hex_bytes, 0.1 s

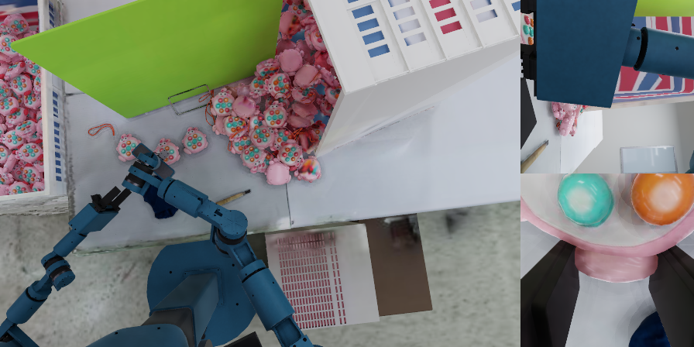R -376 1173 168, -22 97 10, 74 23 -64, 31. L -446 1036 58, 70 -1 71, -1 -100 -1, 71. Camera 1206, 0 99 11, 100 0 0

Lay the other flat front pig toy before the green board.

800800800800800800FFF800800800800800800000
